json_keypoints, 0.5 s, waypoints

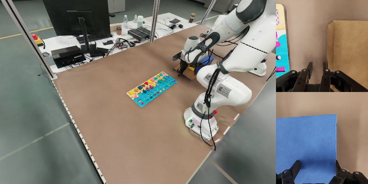R 367 -86 117, -1 23 -97, 4 -97 -23, 80. L 346 245 31, 0 -9 -100, 5 -99 9, 28. Camera -58 1153 752, 48 -46 -75, -63 -77 8
{"right": {"points": [367.9, -112.7, 234.1, 364.8, -36.9, 128.6, 368.5, -134.3, 105.9]}, "left": {"points": [346.1, 256.2, 150.6, 347.5, 221.2, 33.4, 345.2, 268.6, 28.9]}}

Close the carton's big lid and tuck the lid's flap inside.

{"right": {"points": [366.9, -112.6, 229.2, 363.2, -37.1, 123.5, 367.1, -134.5, 101.1]}, "left": {"points": [345.1, 296.1, 133.5, 348.4, 227.7, 32.1, 346.0, 271.3, 13.7]}}
